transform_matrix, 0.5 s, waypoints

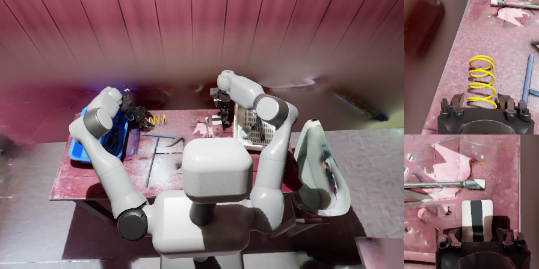R 601 -156 22, 0 0 -100, 100 0 0, 70. L 599 238 27, 10 -56 -82, -99 -17 0, 64. Camera -178 12 1158, 51 -4 -86, -5 -100 1
right matrix: 0.003 1.000 0.003 0.601 1.000 -0.003 -0.003 -0.156 -0.003 0.003 -1.000 0.022; gripper: 0.070
left matrix: 0.142 -0.985 0.095 0.599 -0.809 -0.171 -0.563 0.238 0.571 0.003 -0.821 0.027; gripper: 0.064

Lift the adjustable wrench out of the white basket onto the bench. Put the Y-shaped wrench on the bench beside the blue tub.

right matrix: 0.006 1.000 -0.003 0.600 1.000 -0.006 0.002 -0.156 0.002 -0.003 -1.000 0.049
left matrix: 0.140 -0.985 0.097 0.600 -0.807 -0.171 -0.566 0.237 0.574 0.001 -0.819 0.046; gripper: 0.065
